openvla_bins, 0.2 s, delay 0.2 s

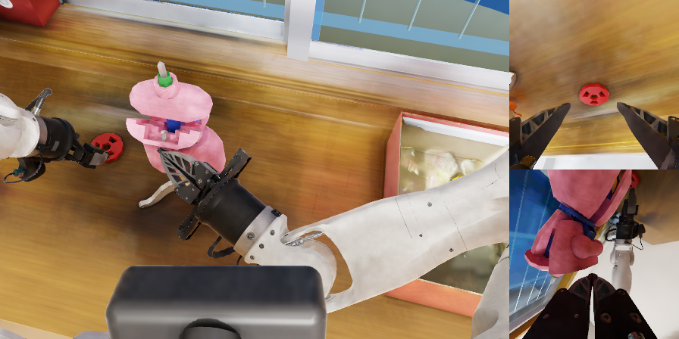R -123 -20 660, -76 -63 19, -61 78 13, 0. L -329 -50 943, 27 5 96, -84 -47 26, 82. Camera 854, -1 -49 -87

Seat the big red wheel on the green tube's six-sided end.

128 130 130 130 128 129 0 128 128 128 128 128 128 254
